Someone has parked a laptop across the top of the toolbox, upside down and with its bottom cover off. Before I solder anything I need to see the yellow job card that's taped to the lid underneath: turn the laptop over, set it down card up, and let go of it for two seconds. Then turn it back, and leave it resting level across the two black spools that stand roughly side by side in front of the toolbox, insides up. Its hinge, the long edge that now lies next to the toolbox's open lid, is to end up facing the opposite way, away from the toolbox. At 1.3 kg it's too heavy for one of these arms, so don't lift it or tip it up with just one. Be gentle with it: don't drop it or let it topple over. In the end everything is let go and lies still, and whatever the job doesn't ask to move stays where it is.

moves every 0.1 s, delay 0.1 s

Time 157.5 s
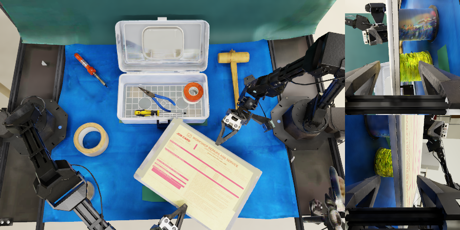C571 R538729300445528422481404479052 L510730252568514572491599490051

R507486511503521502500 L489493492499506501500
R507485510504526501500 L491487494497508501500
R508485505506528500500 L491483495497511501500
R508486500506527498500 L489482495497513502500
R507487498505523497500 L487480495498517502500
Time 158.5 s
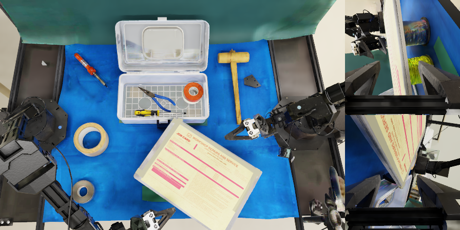C571 R543721303413540471465409479052 L501725250589524538477597492051

R498492498498509498500 L475478515502527504500
R497491496498509498500 L475478522503527503500
R497490495498509498500 L475479531504525501500
R497490494498509498500 L474481537505523499500
R497489493497511497500 L473484543505520497500
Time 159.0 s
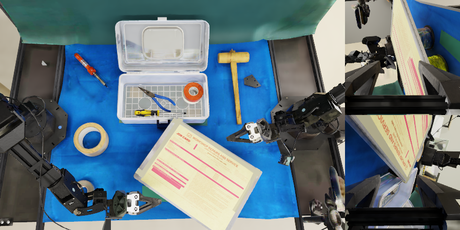C571 R545720302412545482459411480052 L490715256596528500472596505051

R498488491498513497500 L473487548506517495500
R500487486498517494500 L475494552505512493500
R502487481499520491500 L477499553504509492500
R505487470498526487500 L483506553503506492500
R508487462497530484500 L487512552502505492500
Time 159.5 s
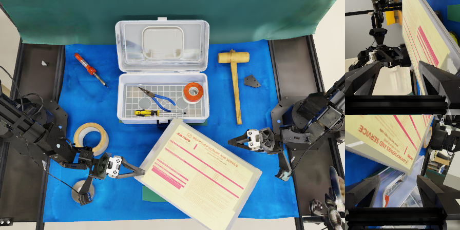C571 R546716297415552503448415491052 L479710277596519480483598512051

R511490447495532484500 L492519546501504494500
R512493436493533484500 L495523540500504496500
R511499426494531489500 L498528531499505499500
R510505422495529493500 L501531527499505501500
R508511427499522500500 L502532520498506503500
